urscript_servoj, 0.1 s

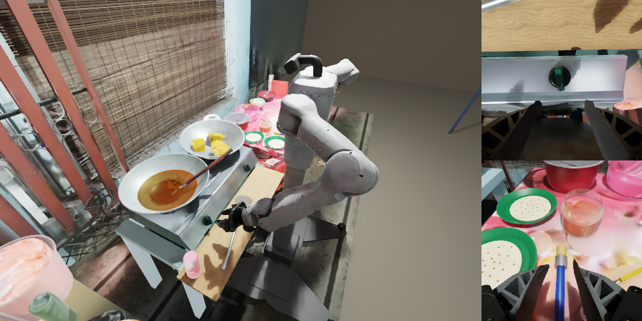R joints -2 26 -58 -84 67 -24 24, 178 -549 290, 73 11 -68, 14 -99 0, 34. L joints -5 48 61 -114 131 13 6, 201 420 329, 82 -4 -58, 6 100 1, 56. Camera -119 907 1103, 33 -71 -62, -91 -42 0
servoj([-0.0348, 0.4618, -1.0142, -1.4600, 1.1755, -0.4239, 0.4236]) # right
rq_move(149) # right
servoj([-0.0799, 0.8401, 1.0564, -1.9908, 2.2944, 0.2300, 0.1005]) # left
rq_move(82) # left

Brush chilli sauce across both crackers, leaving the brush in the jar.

servoj([-0.0371, 0.5501, -1.0925, -1.3763, 1.1518, -0.5157, 0.5053]) # right
rq_move(83) # left
